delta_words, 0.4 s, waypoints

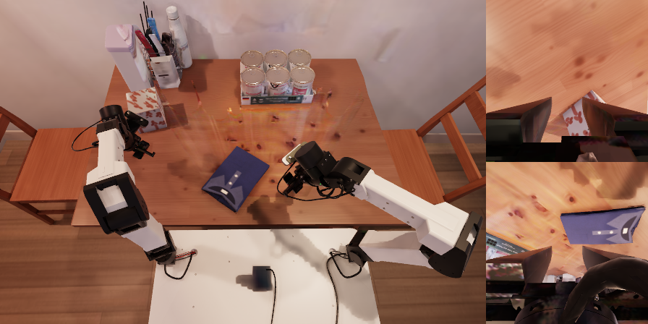R 139 764 378, -30 83 47, -74 11 -66, 39. L -386 818 505, -14 92 37, -87 -29 39, 36. Camera 958, -1 88 48, 100 2 0

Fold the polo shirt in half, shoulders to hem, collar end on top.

R right 13 down 1 tipnear 4 cw 1 tipleft 2 open 2 L right 0 tipaway 0 open 1
